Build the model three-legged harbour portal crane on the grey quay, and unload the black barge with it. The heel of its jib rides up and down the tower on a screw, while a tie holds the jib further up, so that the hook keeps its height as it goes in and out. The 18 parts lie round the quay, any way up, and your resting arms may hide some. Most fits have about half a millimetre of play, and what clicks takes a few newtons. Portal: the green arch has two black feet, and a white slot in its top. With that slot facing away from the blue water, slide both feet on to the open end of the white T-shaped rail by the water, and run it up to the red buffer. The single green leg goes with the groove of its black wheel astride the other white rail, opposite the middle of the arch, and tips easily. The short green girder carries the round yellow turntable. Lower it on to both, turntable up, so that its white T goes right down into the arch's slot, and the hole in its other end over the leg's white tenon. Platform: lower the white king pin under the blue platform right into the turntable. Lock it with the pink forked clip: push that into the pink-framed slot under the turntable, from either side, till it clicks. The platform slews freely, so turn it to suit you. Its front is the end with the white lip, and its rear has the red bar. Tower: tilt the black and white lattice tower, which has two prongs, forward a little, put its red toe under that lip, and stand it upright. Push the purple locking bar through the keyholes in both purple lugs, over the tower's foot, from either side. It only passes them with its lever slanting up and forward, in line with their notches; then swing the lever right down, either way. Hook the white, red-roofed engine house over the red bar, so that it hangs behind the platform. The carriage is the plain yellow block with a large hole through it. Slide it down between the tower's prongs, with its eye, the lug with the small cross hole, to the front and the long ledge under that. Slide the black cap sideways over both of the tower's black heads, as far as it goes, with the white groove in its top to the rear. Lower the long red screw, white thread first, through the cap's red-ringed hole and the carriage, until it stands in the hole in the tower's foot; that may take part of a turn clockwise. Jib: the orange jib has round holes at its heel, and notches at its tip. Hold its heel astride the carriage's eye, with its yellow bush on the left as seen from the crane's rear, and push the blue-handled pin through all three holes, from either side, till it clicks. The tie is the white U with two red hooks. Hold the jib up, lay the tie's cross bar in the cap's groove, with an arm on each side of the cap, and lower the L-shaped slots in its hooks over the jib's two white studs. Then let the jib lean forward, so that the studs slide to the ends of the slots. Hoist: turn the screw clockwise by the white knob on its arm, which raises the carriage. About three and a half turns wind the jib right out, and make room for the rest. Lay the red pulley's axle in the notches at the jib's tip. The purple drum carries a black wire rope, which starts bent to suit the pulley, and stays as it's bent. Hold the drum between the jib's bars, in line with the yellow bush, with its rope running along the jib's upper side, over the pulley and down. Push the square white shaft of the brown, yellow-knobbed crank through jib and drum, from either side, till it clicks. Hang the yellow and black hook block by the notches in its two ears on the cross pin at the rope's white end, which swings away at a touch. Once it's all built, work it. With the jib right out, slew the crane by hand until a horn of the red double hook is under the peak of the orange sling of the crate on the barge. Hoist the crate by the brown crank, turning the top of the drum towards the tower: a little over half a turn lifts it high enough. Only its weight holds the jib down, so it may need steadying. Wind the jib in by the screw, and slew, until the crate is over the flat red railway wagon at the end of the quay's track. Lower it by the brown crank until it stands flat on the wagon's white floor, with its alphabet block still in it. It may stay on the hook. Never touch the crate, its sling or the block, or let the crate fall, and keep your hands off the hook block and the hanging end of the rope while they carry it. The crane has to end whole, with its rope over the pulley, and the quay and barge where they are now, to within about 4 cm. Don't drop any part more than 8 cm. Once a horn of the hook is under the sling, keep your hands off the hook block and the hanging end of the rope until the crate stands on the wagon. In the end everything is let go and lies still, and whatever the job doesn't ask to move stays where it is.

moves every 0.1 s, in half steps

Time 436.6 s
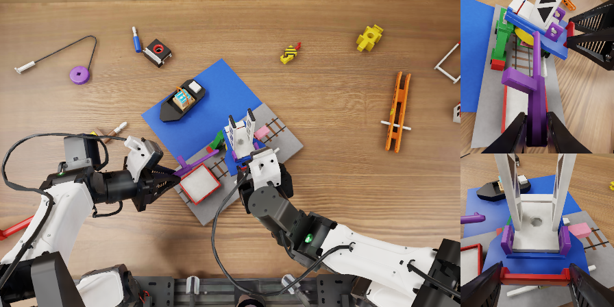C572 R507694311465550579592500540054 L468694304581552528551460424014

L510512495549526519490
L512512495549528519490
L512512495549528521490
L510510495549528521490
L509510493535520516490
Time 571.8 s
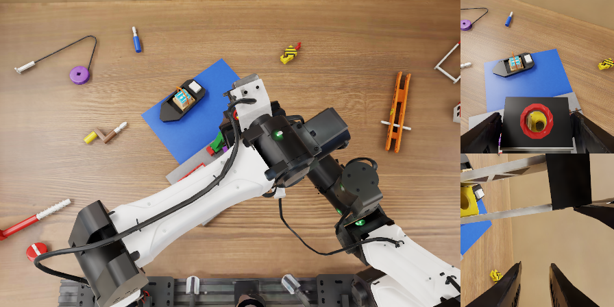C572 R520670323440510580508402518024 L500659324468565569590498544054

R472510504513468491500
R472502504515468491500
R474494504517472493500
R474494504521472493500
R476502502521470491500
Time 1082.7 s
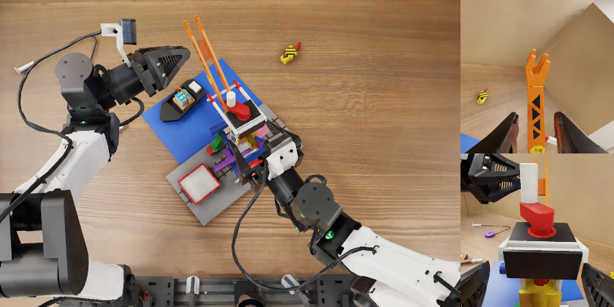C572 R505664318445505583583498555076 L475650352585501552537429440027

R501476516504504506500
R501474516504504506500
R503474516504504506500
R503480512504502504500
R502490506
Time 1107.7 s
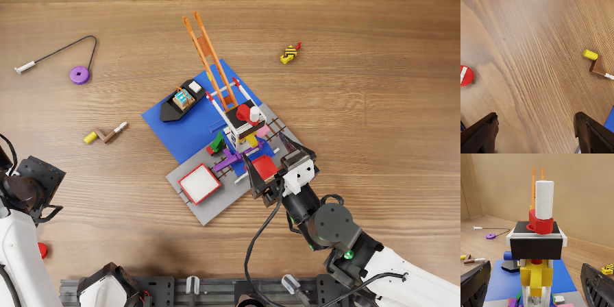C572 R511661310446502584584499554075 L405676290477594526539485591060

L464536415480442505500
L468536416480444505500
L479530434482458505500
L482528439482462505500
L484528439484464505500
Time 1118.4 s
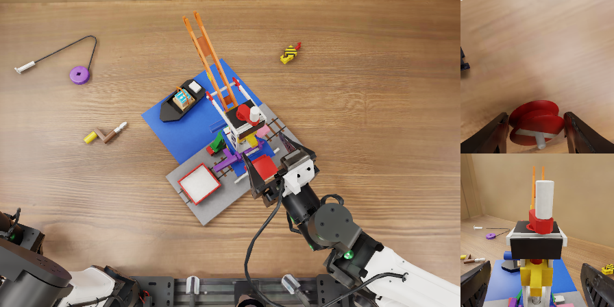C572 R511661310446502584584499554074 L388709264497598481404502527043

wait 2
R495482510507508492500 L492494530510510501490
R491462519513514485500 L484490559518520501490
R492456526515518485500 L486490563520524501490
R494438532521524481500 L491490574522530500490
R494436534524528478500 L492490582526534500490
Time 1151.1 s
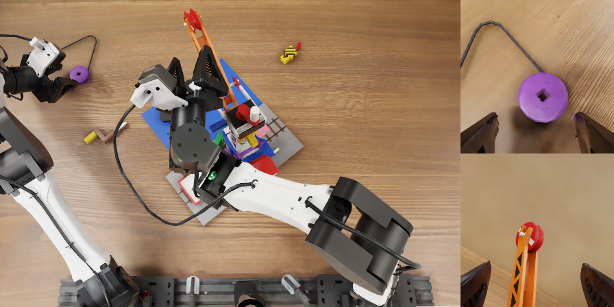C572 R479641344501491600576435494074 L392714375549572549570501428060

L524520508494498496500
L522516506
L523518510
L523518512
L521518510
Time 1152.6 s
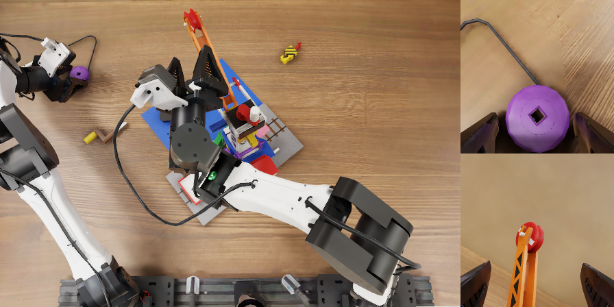C572 R479641344501491600576435494074 L396718377550573547570499429060

hold
hold
hold
hold
L498500498500500500460
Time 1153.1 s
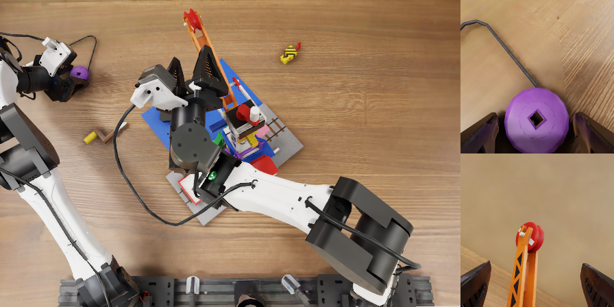C572 R479641344501491600576435494074 L396718377550573547570498429054

L498500500500500500460
L500500500500500500460
L498500500502500500460
L500500500500500500460
L500482498
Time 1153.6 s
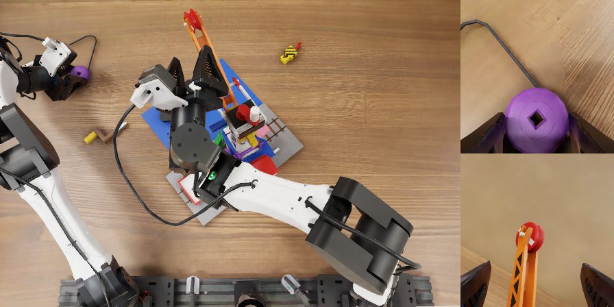C572 R479641344501491600576435494074 L396718378550572548570499429048

L500466496
L498448498
L496430502
L489432509508500505490
L487434517512500507490
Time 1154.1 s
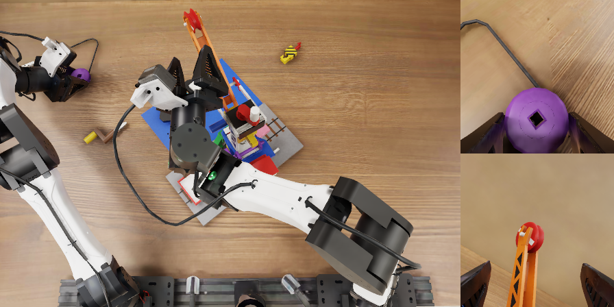C572 R479641344501491600576435494074 L398717375552573544570493429048

L489442517512500507490
L489446515512500507490
L489448515512500507490
L491448513512500507490
L491450513510500505490
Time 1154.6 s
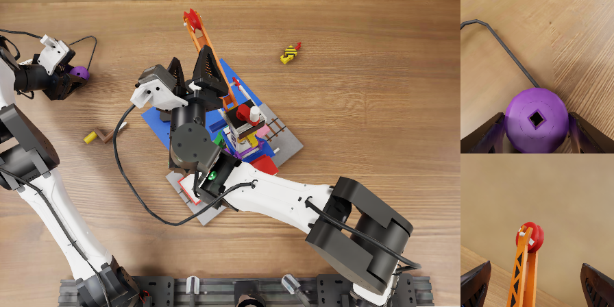C572 R479641344501491600576435494074 L397715376551573545570494429048

L493454510508500505490
L493462510510500505490
L496476506506500502490
L500494502
L500508498
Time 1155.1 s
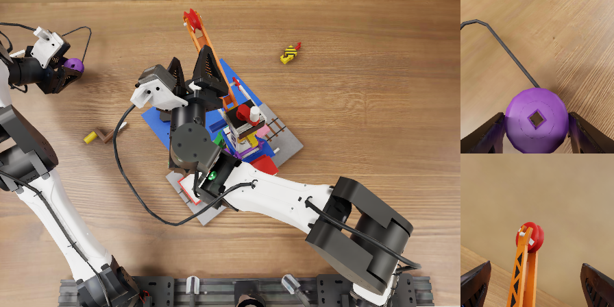C572 R479641344501491600576435494074 L396709377549573548570499429048

L502510498
L502510498
L502510498
L502510498
L502510498
L502510496
L502510496
L502510496
L504508498
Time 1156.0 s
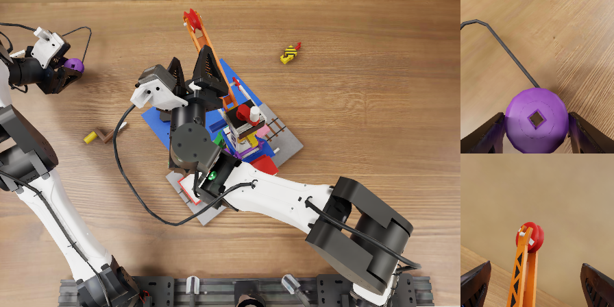C572 R479641344501491600576435494074 L396709377549573548570499429048

L502506498
L502506498
L502506498
L502506498
L502506498
L500506498
L500504500
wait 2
R482502505498490504500 L506488474497498492490
R465506510495480510500 L510474449493496485490
R451502515495472516500 L515458433491494481490
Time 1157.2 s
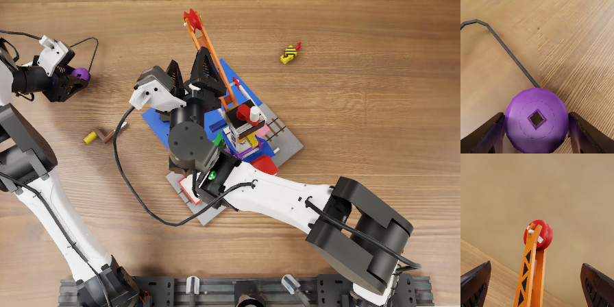C572 R477643344497494600575434498074 L400714371555572543570489430048

R445496516494468524495 L509422432499492482490
R441500516492466526495 L509404434503492482490
R441508512490466523494 L514408437503492482490
R441512510486468523492 L523422435501494482490
R441514510484468525494 L529432430499492480490
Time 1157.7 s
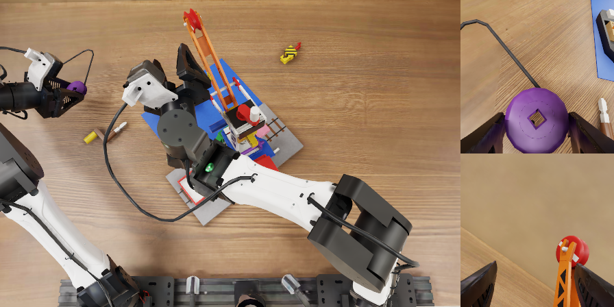C572 R468646347480501598580442517063 L403703357562566543571475435048

R445510508484470525500 L529436432499492482490
R447512506482470527500 L531436432499492482490
R448516504480472525500 L533436432501492482490
R450516502480474525500 L533440434501492482490
R452518501478474525495 L535442434501490482490
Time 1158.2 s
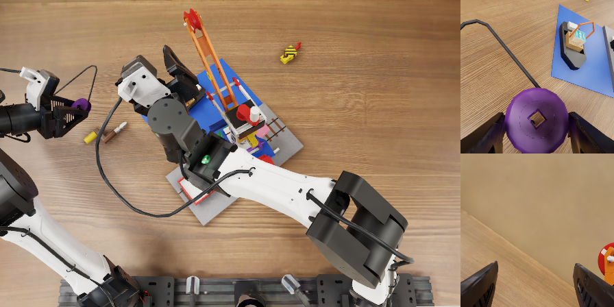C572 R461650347465510593582454536061 L411696342569558543570462440048

R454518499476474524495 L537444432501490482490
R458518499474476522495 L539448435501490482490
R458516495474478522493 L541452435501490480490
R458518493472478522494 L543454433499488480490
R460518493472480522500 L543458435499490482490
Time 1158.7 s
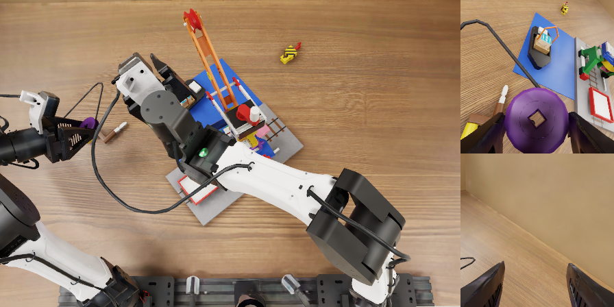C572 R455654346452521585580469552051 L419690328573550546568449447048

R464520493470482522500 L545460437501488482490
R467520492468482522500 L547464435501488480490
R467518490471484520500 L547466437501488480490
R469518488469484520495 L548470439501488482490
R469518488467486520495 L552472440501486482490
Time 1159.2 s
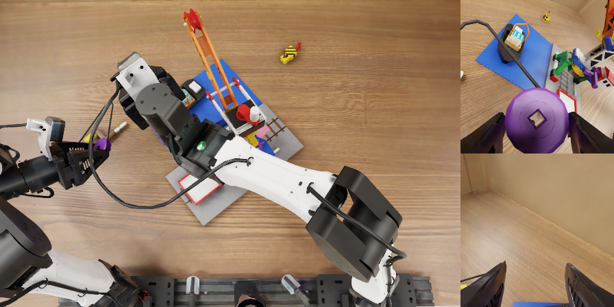C572 R450659344443532576577487563048 L430685314576540551564439453048

R473518488467486520500 L552474442501486482490
R471520484462486521494 L533478462501490488490
R471524480456486521495 L513484485503494492490
R470526474452486521494 L502488496
R472524472450488521500 L502492496
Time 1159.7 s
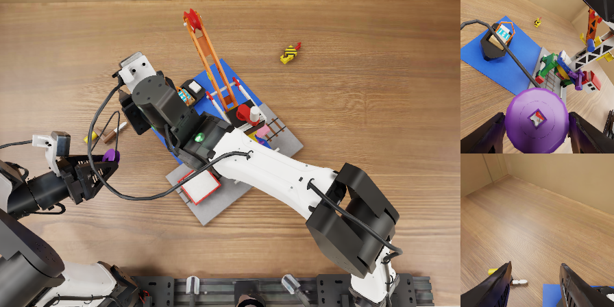C572 R447665341436545562573510568039 L435683309576535554562435456048

R474520470448490520495 L502494494
R476518468448492520500 L502494494
R478516466448492520495 L500494496
R480516465447494518500 L500494498
R484516465445496516500
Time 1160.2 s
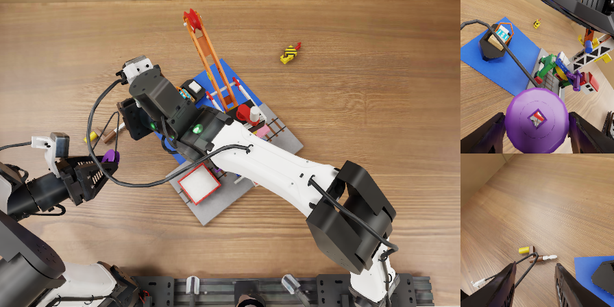C572 R445670334430557543569537563033 L435682308576535555561434456048

R484514465445496516500
R487510463445498514500
R489510461445498514500
R491506459445500512500
R493506459445502510500
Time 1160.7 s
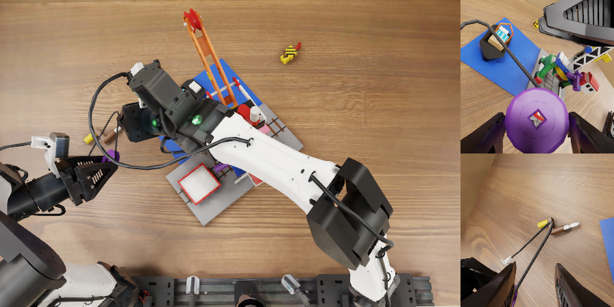C572 R445674327428565523567559545033 L435682308576535555562435456048

R493502459445502510500
R495500460445504508500
R497498460443504508500
R497496460443504506500
R496494474460502505500
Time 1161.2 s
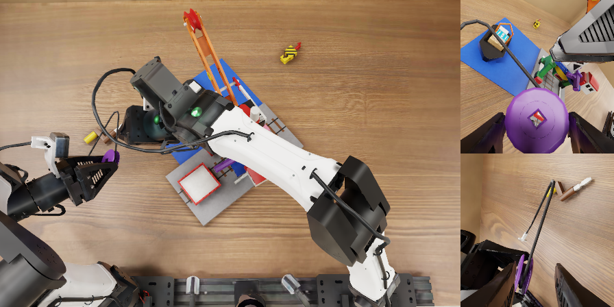C572 R446675320427568504568571521033 L435682308576535555562435456048

R496494476464504505500
R498494476466504504500
R500494474464504501500
R497494484474502502500
R497492486476502504500
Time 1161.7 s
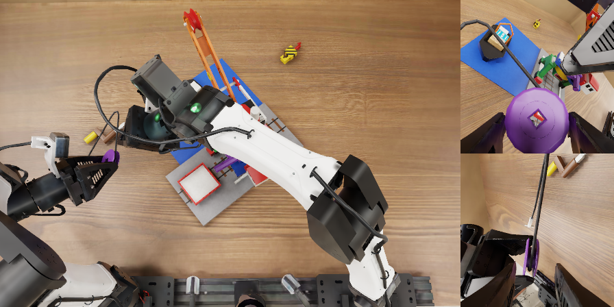C572 R446674315427568494568573506033 L435682308576535555562435456048

R499494484476502502500
R501494482472502500500
R501494482472502500500
R499494488478502502500
R497496492484502503500
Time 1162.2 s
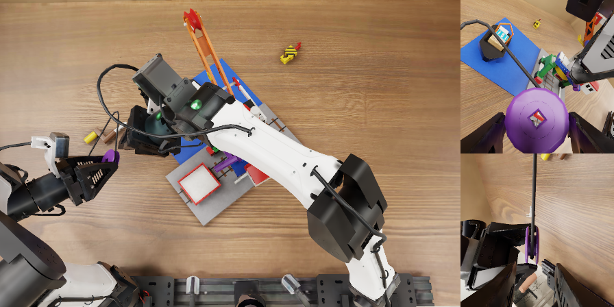C572 R447674312427567487568573495033 L435682308576535555562435456048

R496496496490500503500
R496498498492500501500
R498498498494498502500
hold
hold
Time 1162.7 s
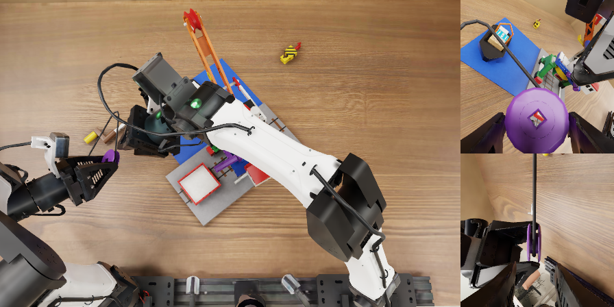C572 R447673312427566485568573493033 L435682308576535555562435456048

hold
hold
hold
hold
hold
R486512495
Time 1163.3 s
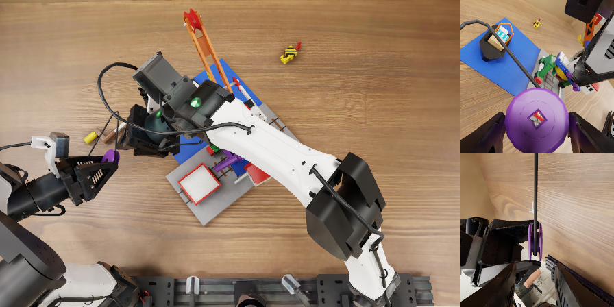C572 R447673312427566484568573492033 L435682308576535555562435456048

R475518490
R473518490
R473516490
R471512488
R475506488
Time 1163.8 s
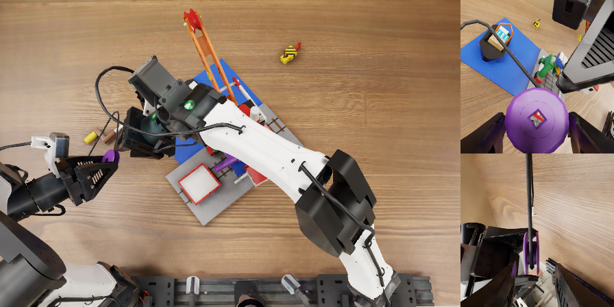C572 R444677312427566483568573490033 L435682308576535555562435456048

R477508488
R479508490
R478508492
R479510490
R477510490
